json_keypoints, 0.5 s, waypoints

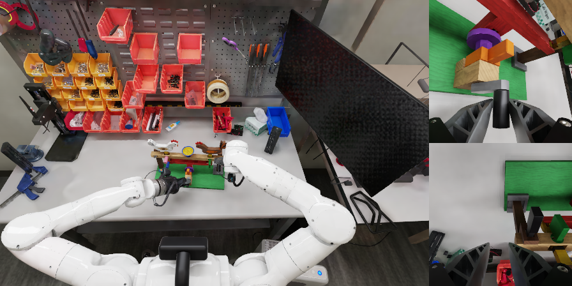R 474 -156 213, 49 -3 -87, 5 100 0, 20. L 425 38 94, 47 -64 -61, -3 -70 71, 16. Camera -81 -61 1046, 62 -2 -78, 0 -100 3
{"right": {"points": [414.8, -153.2, 317.5, 472.9, -176.6, 213.2, 475.0, -136.3, 213.2]}, "left": {"points": [368.6, 114.7, 166.9, 424.9, 25.6, 106.6, 426.1, 51.2, 80.8]}}

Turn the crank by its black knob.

{"right": {"points": [414.9, -153.3, 317.7, 472.9, -176.6, 213.3, 475.1, -136.2, 213.3]}, "left": {"points": [367.0, 90.8, 130.8, 423.4, 7.4, 64.8, 424.1, 21.4, 50.6]}}
